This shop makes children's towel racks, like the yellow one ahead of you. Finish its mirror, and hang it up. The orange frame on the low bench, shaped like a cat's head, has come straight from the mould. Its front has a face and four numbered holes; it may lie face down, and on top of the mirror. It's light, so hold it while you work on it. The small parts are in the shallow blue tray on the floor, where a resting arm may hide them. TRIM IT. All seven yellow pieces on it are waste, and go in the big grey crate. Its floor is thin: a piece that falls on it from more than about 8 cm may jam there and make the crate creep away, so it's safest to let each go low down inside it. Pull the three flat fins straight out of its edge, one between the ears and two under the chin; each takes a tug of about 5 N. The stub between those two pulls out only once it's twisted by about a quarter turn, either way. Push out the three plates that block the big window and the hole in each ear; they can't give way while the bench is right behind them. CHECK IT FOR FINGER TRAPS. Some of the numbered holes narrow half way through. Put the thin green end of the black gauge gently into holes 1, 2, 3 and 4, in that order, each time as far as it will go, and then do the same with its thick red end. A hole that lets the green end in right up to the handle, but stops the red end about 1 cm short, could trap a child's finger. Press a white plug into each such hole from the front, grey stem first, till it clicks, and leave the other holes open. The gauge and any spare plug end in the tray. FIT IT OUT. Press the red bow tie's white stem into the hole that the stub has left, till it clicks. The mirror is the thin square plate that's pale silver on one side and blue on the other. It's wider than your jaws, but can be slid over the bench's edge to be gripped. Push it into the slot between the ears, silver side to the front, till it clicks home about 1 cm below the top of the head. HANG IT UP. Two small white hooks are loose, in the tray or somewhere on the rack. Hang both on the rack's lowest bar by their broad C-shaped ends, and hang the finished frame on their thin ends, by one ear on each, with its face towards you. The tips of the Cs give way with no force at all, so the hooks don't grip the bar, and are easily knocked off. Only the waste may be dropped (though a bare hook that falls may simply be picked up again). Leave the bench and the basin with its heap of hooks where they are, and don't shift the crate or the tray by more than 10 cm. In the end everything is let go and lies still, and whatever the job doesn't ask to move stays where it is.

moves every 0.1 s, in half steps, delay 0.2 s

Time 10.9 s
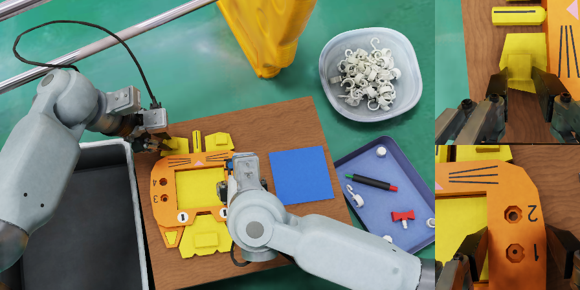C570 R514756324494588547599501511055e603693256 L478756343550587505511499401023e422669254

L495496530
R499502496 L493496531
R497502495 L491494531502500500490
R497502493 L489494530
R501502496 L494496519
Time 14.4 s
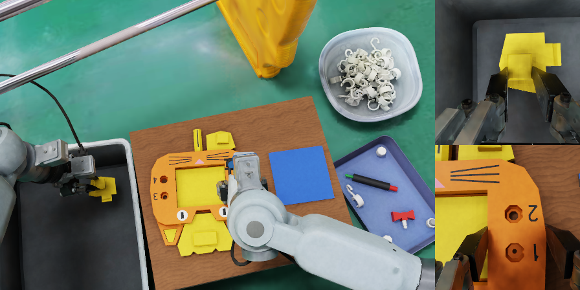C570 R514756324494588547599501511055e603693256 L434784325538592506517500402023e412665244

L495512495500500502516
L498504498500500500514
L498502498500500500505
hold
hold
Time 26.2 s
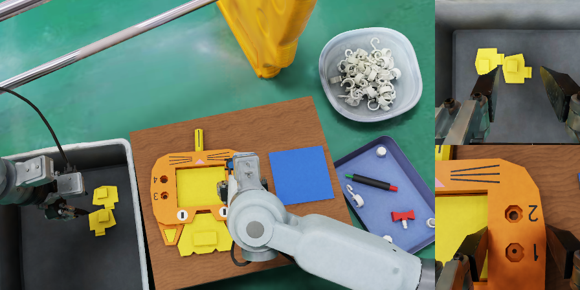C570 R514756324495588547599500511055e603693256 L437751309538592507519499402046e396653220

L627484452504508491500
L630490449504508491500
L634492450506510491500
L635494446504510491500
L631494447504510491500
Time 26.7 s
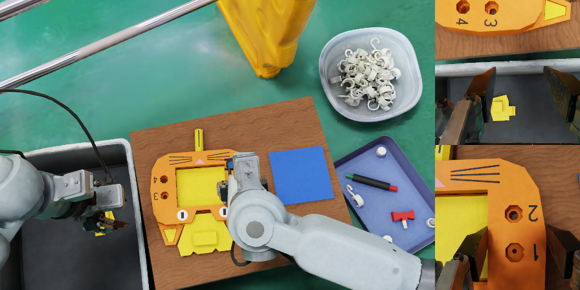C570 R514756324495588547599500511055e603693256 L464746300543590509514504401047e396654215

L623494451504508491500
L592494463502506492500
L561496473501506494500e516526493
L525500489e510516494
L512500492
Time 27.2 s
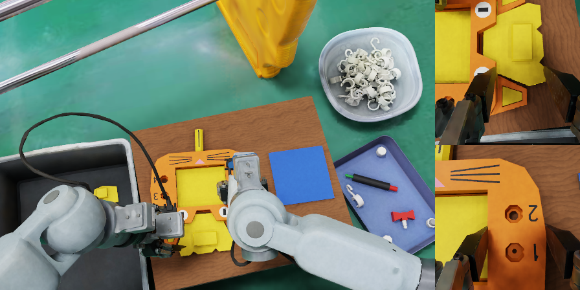C570 R514756324495588547599500511055e603693256 L489745291548587510508506401047e399659213

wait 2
L506508499
L515518499
L525536499
L531550497498498498500
L521536496
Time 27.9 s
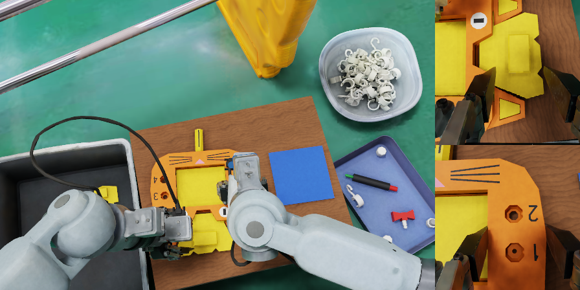C570 R514756324495588547599500511055e603693256 L493748290549586510508507401047e402663213

L515528495
L516528503
L516524500
L509516498
L502508498500502500466
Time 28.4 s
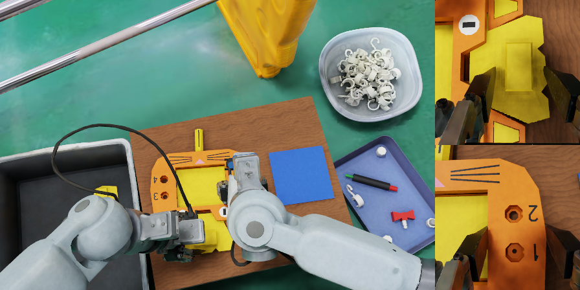C570 R514756324495588547599500511055e603693256 L498755290550586510509506401047e405667214

L504504499500502500466
L502502500500500500475
L501502496498500500487
L501502496498500500487
L500502498498500500487
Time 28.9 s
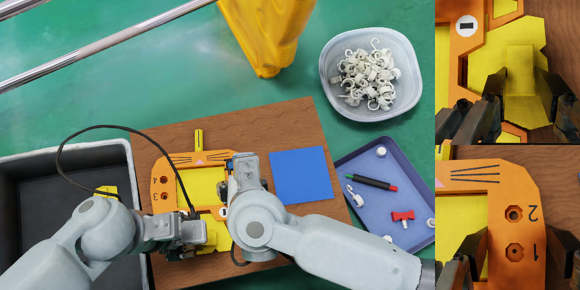C570 R514756323494588547599501511055e603693256 L498756291550586510509506401028e405668214

L501502496
L501500494
L502500490
L503500486
L504500480500498500490
L506500475
R503500503 L506500471
R507500506 L509500469
R508500508 L509500467497500497490e502502480
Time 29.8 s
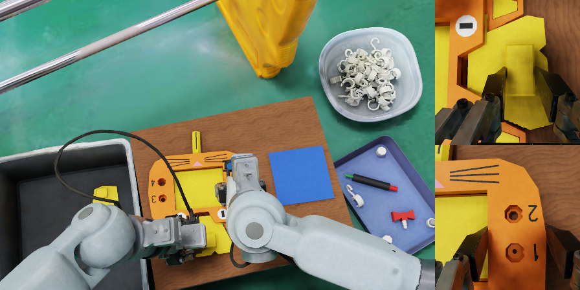C570 R513756322493588547599502512055e602694255 L497756289549586512511508401028e405667212

R510500510 L512502466e502504480
R512500511 L512502466495502497490
R513500513 L512502464494502499490
R515500514 L512502466494502499490
R517500516 L513504468495504497490
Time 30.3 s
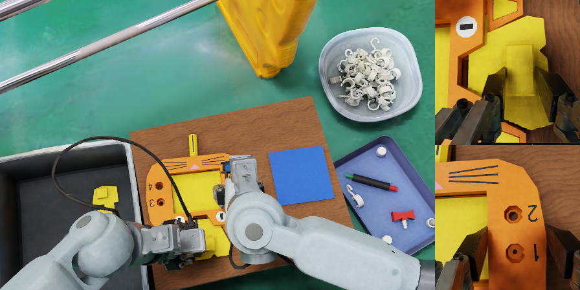C570 R512756321492588546599502512055e602694255 L497755287549586514513509401028e405667209

R517500516 L513504470493504496490
R517500516 L513504470492504498490
R517500516 L512504472492504498490
R512500511 L506502489
hold
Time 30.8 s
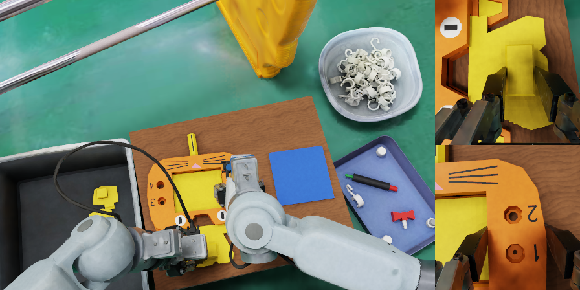C570 R514756323494588547599501511055e602694255 L498756283549586511511506401028e404667209

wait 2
L503492497
L501484494
L481468494
L462456496500498502490
Re507492516 L416468498499496504490
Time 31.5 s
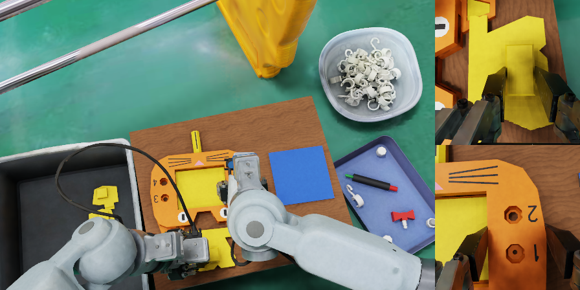C570 R514756324494588547599501511055e603693256 L498753282550586510511505401028e402664207

Re508492520 L388482496497498505490
L358498495496496509490
L357500497496494509490
R498492498 L354504494496494509490
R498484498 L354504494496494507490e482444471
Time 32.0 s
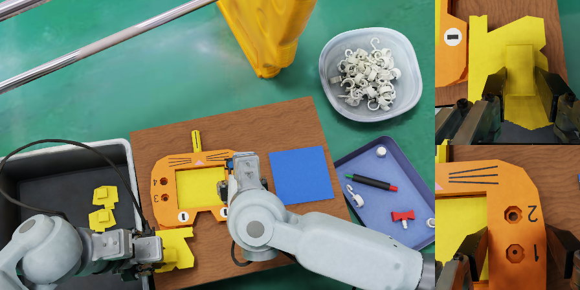C570 R514756324494588547599500511055e604692258 L471748280545589509514503401028e395649201

R496468499502496502490 L360510496496494509490e489458477
R495456503502492502490 L365516497494494509490
R490458506505482503490e530478529 L408550498497496505490
R484466509509474506490e545468539 L438584503497496505490
R483476504508466508490 L478612499
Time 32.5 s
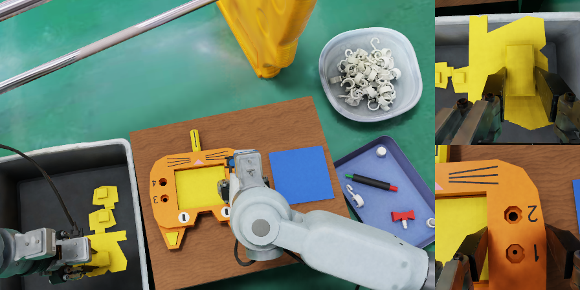C570 R513749324491587548599501517055e607690260 L439752280539592508517501401028e392642198

R479480504510462508490 L491622502
R482480506510462508490 L495624503
R483482504509464506490e553442547 L493620503498496502490
R483482504511464506490e550436552 L489588502e535562516
R480480508512462509490 L491558502e526542510
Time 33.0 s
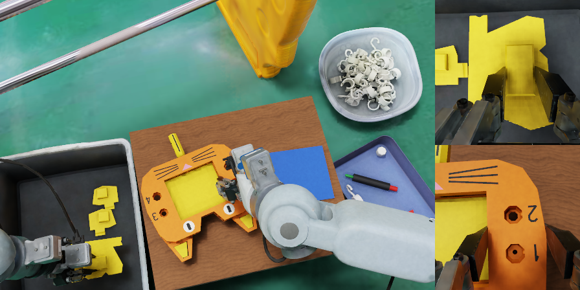C570 R509745325469582548588506547055e620680268 L437781280538592507518500402028e398656202

R483484504510462508490 L493526503500498502517
R485484505511464506490 L494510499500500502517
R485484505511464506490e529444537 L498500502500500500514
R484486507509464506490e524442538
R487486512511464506490
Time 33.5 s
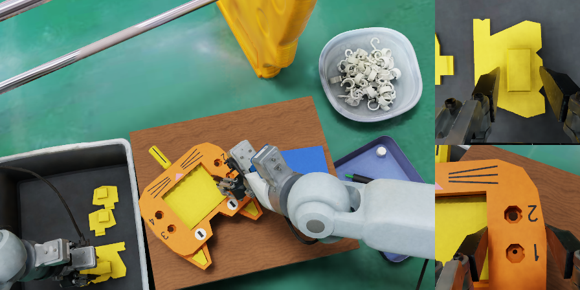C570 R503740325447574542567506574055e630667277 L436788280537593506519499402042e402664204

R485484511511464506490
R488486508509464506490
R486486509510464508490
R487486512510464508490
R488488510509464506490
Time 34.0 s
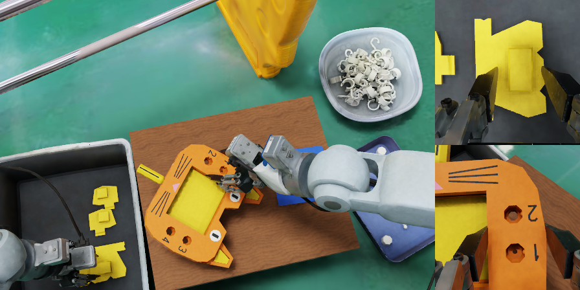C570 R499736327430566527538502592055e633656283 L436788281537593506519499402043e402664204

R487486513511466506490
R485486513511466506490
R484486509510464508490
R483484511510464508490
R487488513511466506490
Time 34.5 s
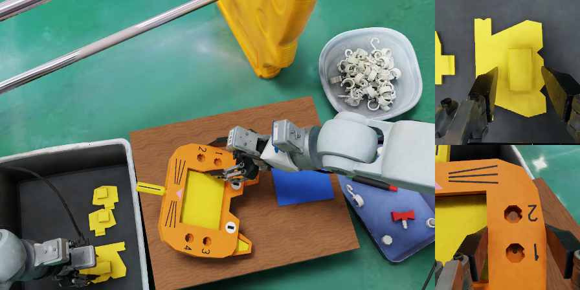C570 R495732327420559508506495600055e631652289 L436788281537593506519499402043e402664204

R485486513511466506490
R483486511511464506490
R483486513510464508490
R485488513508466508490e458510525
R487490513509468506490e454512525
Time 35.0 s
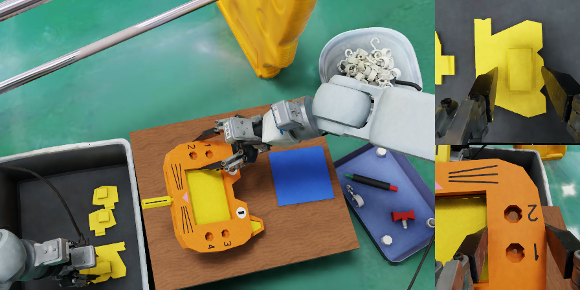C570 R490728328417554483471484594055e623651297 L436788281537593506519499402043e402664204

R487490513507478506490
R491492512505486503490
R496496507502494500490
R497498503
hold
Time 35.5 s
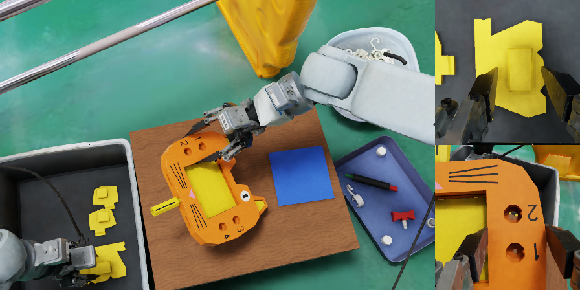C570 R489727330419552473458479588055e617652301 L436788281537593506519499402043e402663204

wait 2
L500482500
L500464500
L497422503
L500388502
L501366504
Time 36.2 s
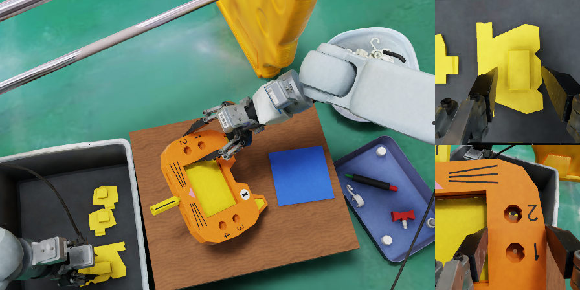C570 R488726330419552473458479588055e616652301 L436781280538592506519498402043e399658202

L505360505
L521366509511508496493
L532370513520512492493
L559384519539524482495
L580394528553534475500e486418470
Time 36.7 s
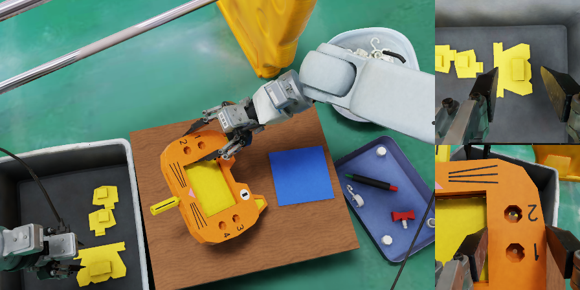C570 R488726330419552473458479588055e616652301 L438748282541591511516505401038e391638196

L593402523559536472500e492426480
L594404527563534473500
L589410522564530479500
L589412522564526481500
L569436511544518485500
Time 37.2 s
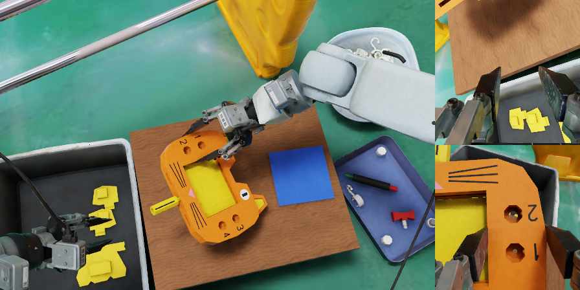C570 R488726330419552473458479588055e616652301 L459721292565564540495557418037e388622192

L546460506527510490500
L520482502513504495500
L509494498
hold
hold
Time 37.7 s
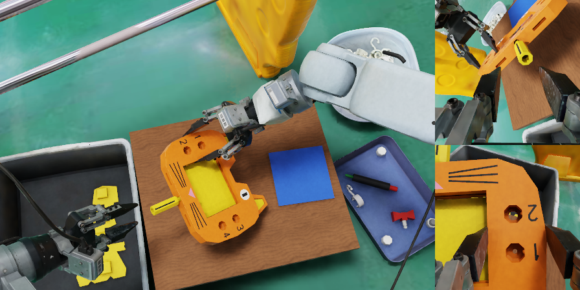C570 R488726330419552473458479588055e616652301 L469712294574548547493575434037e388621191

hold
L510508502
L520514504
L532522513
L538526521
L538522525
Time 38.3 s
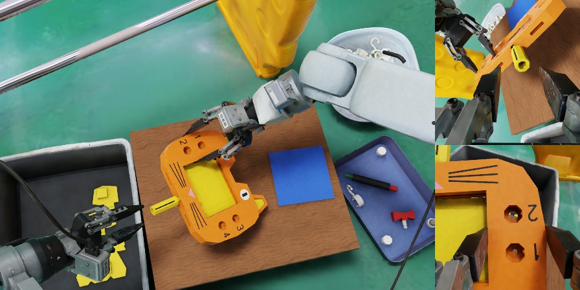C570 R488726330419552473458479588055e616652301 L473715295574548547493575434037e389626191

L529520525
L520514521
L513510513
L502506509500500500470
L499504504500500500470
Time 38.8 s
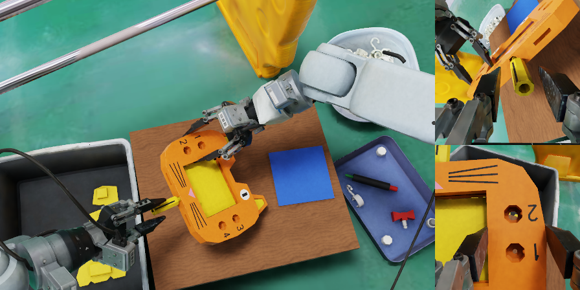C570 R488726330419552473458479588055e616652301 L481719299574548547493575434037e392639190

L498502502500500502478
L498500502500500502491
L498500502500500502491
L498500502500500500491
L498500502493496496490
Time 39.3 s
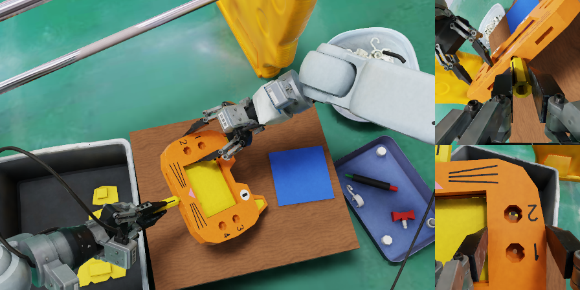C570 R488727330419552473458479588055e616652301 L481719299574548547493575434017e393641191

L498500502486490491490
L498502500471480483490
L498502500459474474490
L498502500453470471490
L498504500451468471490
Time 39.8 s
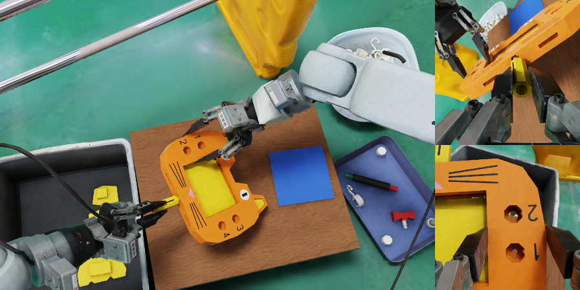C570 R488726330419552473458479588055e616652301 L481719299574548547512560421016e393641191

L498504500451468471490
L498504500451470471490
L498504498451470471490
L498504498451468471490
L498504498449468470490
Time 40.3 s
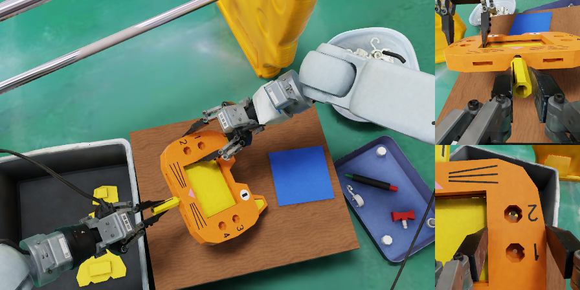C570 R488727330419552473457479588055e616652301 L481719300574547547547513413016e393641191

L498504498449470470490e506512489
L499504496453470471490e509514488
L499504496453470471490
L499504496465480480490
L500504498478488487490
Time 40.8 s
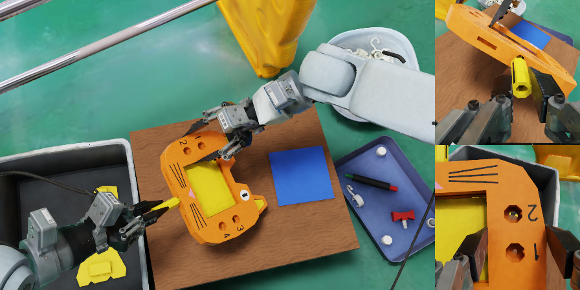C570 R488727329419552473457480588055e616652301 L480719300574548548566462436016e394642189

L497500495489494494490
L492498492
L483492486
R503502505 L476486480
R508506508 L472486477
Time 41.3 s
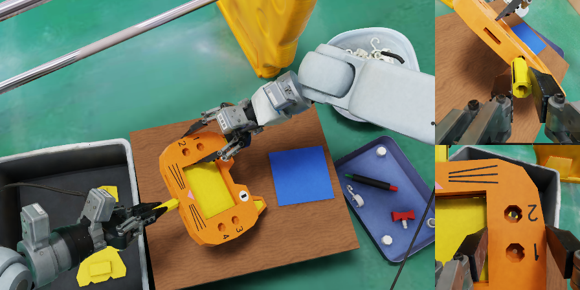C570 R487726328419551472457479588055e616652301 L479718299574547548567452443016e393640188

R517512514 L470488477
R524520520501504494490 L475494482
R529524525502504492490 L481500485
R532526530504506491490 L488504489
R532528534504508491490 L490506492
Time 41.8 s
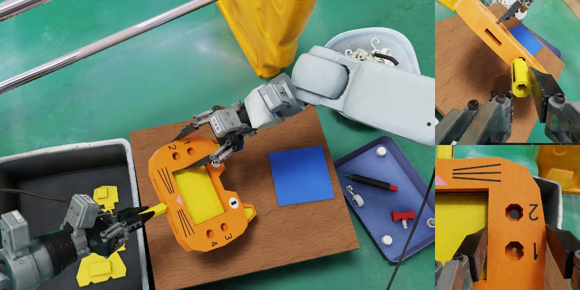C570 R484722325418548469455479587055e615652301 L474713296574546548567452443017e391631188

R533528534504508491490 L493508492
R533528534502506490490 L493508492
R534528532502506490490 L494508490
R533528534504508491490 L493508492
R533526534504508491490 L495508493
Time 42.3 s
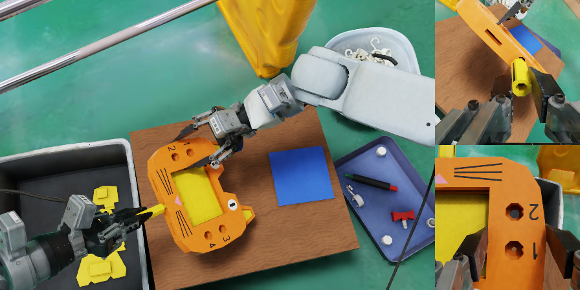C570 R484723325418548469455479587055e615652301 L474713296574547548567452443017e390629188

R533526534504508491490 L495510493
R534528532502506490490 L495510493
R534526532502506490490 L495508493
R532526534502508492490 L495508493
R532526534504508493490 L493508492
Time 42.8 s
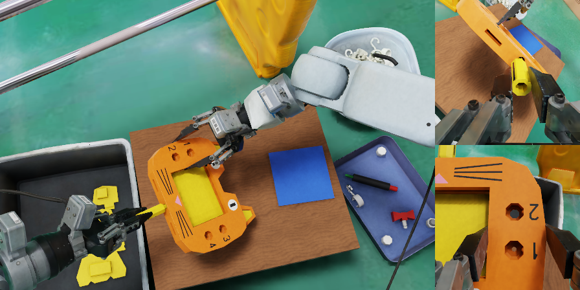C570 R484723325418548469455479587055e615652301 L474713296574546548567452443017e390629188

R532526534504506493490 L493508492
R532526534504506491490 L493508492
R532526534502508490490 L495508493
R532526532502508490490 L493508492
R532526532504506491490 L495508495
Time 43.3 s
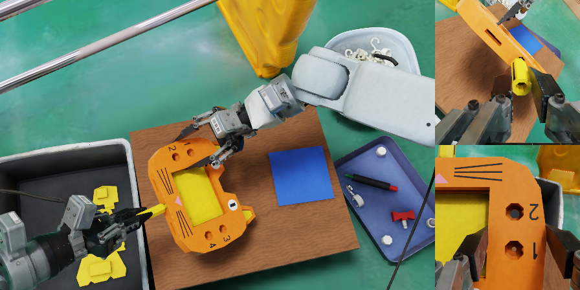C570 R484723325418548469455479587055e615652301 L474713296574547548567452443016e390630188

R532524534504506491490 L495508495
R532524534504506491490 L496510499
R532524532504506493490 L497510503
R530524529502506492490 L497508503
R508506510 L503502503
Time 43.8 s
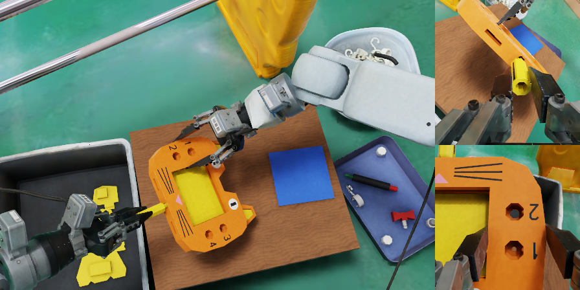C570 R487726328419551472457479588055e615652301 L473714296574548548567453443017e391630188

R497498493
R499500496
R501500496
R501500496
R501500496
R501500496
R501500496
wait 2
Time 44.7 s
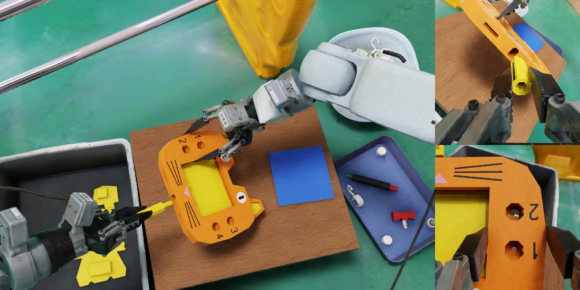C570 R489726330419552473458479588055e616652301 L474715297574548547567452443016e391631189

hold
L489498494
L480496489502502502490
L444512475501510513490
L416524463504518521490
L387546457503522531490
L377558452502526535490
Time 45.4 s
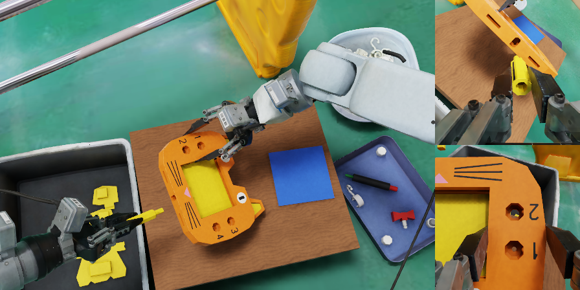C570 R489726330419552473457479588055e616652301 L465716292574553542566458438017e389624190

R500502498500506500490 L373562452504528536490
R503504497498510498490 L373560454505528534490
R510512490493520494490 L373558452505528534490
R513516487492528492490 L373556454504526536490
R516518481490532492490 L381560455505526534490
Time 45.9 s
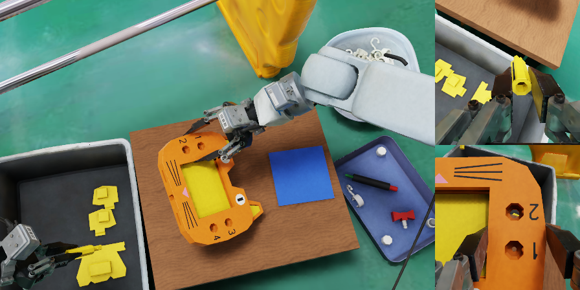C570 R489727330418553479464481592055e620652299 L435731278563573527556480420017e388617192

R513514478489534494490 L393564458503526531490
R513514478491534494490 L429584470503518523490
R515516477490534492490 L460600485502512517490
R513514476490534492490 L489614494502508511490e532636474
R513514478491534494490e525520460 L496618499502506509490e540634486
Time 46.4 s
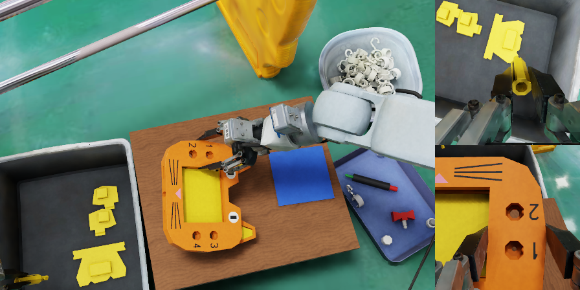C570 R493732328419559500494491599055e629653291 L412751268547587517541495409017e390626190

R513514478489532494490e521526460 L499616504505504507490
R515516479489534494490 L498614502503506507490
R512512482492534492490 L500584500501504504490
R513516478490534492490 L498556502502502502490
R513514478489534494490 L493524505502500502514
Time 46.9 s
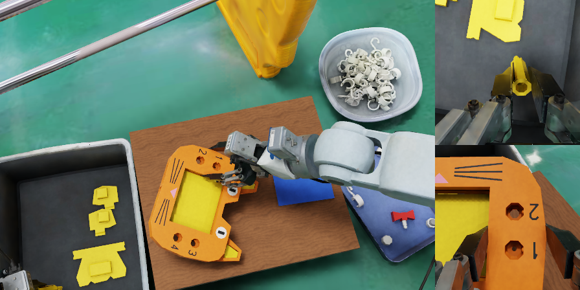C570 R497736325427565520525499597055e633658283 L413780267543589515535498407017e398652189

R513514478489534494490 L497508503502498500514
R513514478490534492490 L499498504502500500512
R511514480492534492490
R509514479491532494490e482526490
R511516480489534494490e480524498
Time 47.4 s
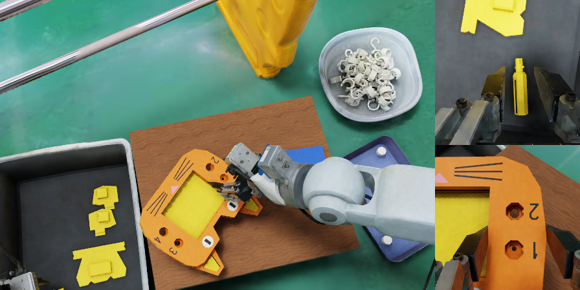C570 R502740322441573536555503583055e632665277 L412783267542590515536500407029e400656191

R514514485492534492490
R510512484492532492490
R513516480489534494490
R512514484489534494490e464532494
R514516485492534492490e461528500
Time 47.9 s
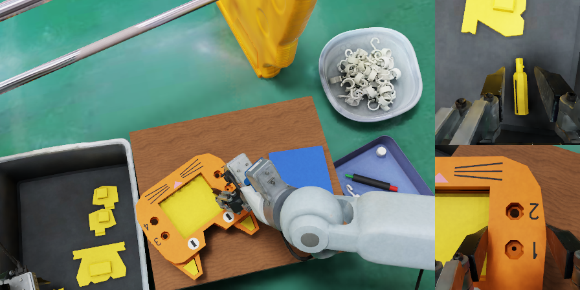C570 R506745319460580544578505562055e625673274 L412783267542590515535500406029e400656191

R513514488492534490490
R513516487492534492490
R511516486491532494490
R510514490493524494490
R508508493497514497490
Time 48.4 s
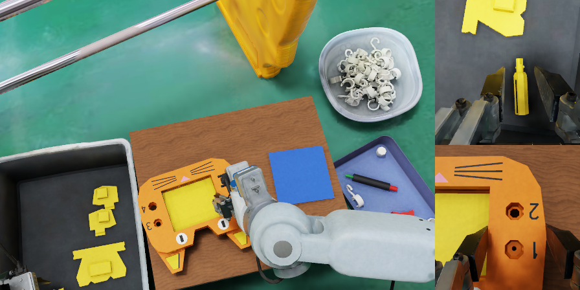C570 R509749316480586547594503535055e616681271 L412782267542590516535500406029e400656190

R507504497498506498490
R504502499
hold
hold
hold
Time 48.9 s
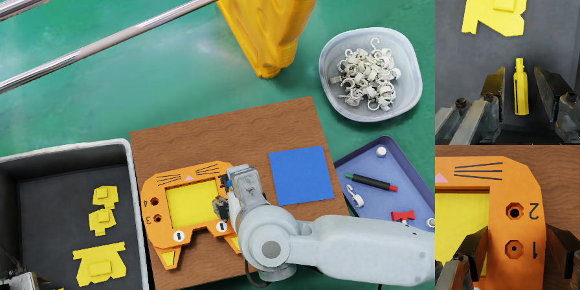C570 R510750315484587546596502529055e612684269 L412782267542590516535500406029e399654190

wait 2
L500482500500500500471
L500462500500500500471
L498420500500500500480
L502388498
L505370503
L513370505
